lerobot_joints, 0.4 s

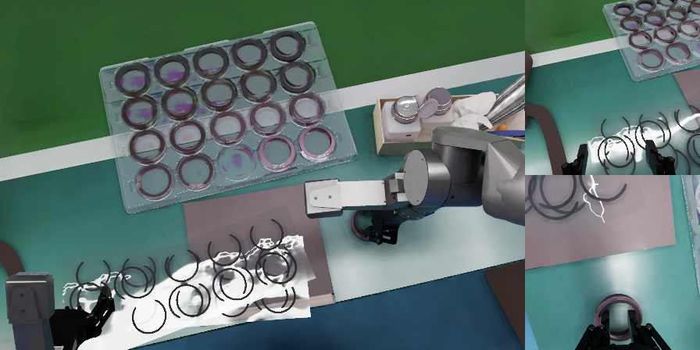R joints 92 49 -125 -98 47 37 28, 404 -202 15, 10 17 -98, 97 -22 6, 21. L joints 29 23 -1 -133 -22 52 3, 378 233 81, 75 -17 -65, -21 -98 0, 69. Camera 169 20 998, 33 -8 -94, -22 -97 0
{"right_j1.pos": 91.9, "right_j2.pos": 49.5, "right_j3.pos": -124.5, "right_j4.pos": -98.4, "right_j5.pos": 47.0, "right_j6.pos": 37.4, "right_j7.pos": 27.7, "right_grip.pos": 30, "left_j1.pos": 29.1, "left_j2.pos": 22.7, "left_j3.pos": -0.6, "left_j4.pos": -133.3, "left_j5.pos": -21.5, "left_j6.pos": 52.3, "left_j7.pos": 3.3, "left_grip.pos": 99}

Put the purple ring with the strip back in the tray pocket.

{"right_j1.pos": 92.7, "right_j2.pos": 50.1, "right_j3.pos": -124.5, "right_j4.pos": -99.2, "right_j5.pos": 47.0, "right_j6.pos": 38.2, "right_j7.pos": 28.0, "right_grip.pos": 40, "left_j1.pos": 29.1, "left_j2.pos": 22.7, "left_j3.pos": -0.6, "left_j4.pos": -133.3, "left_j5.pos": -21.5, "left_j6.pos": 52.3, "left_j7.pos": 3.3, "left_grip.pos": 100}
